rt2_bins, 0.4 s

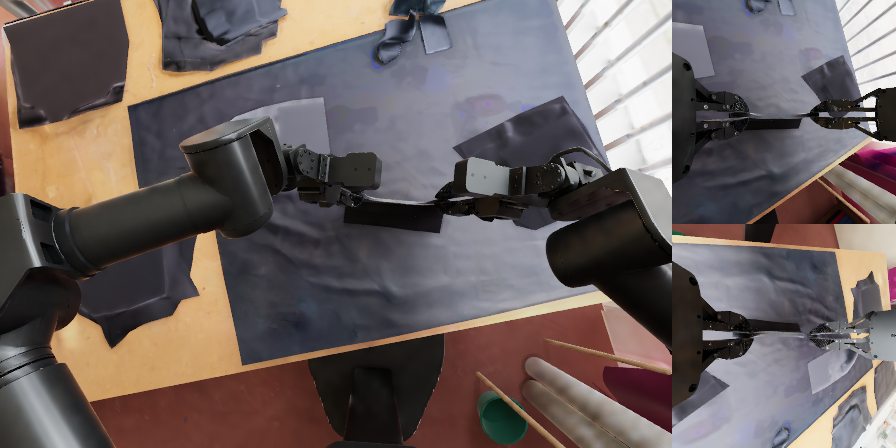R 428 -133 135, 7 50 -86, 100 -9 3, 9. L 443 40 135, 0 -40 -91, -100 9 -4, 9. Camera 303 3 815, 11 11 -99, 2 -99 -11

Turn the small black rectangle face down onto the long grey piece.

0 133 127 126 128 125 128 255 132 128 125 127 126 128 255
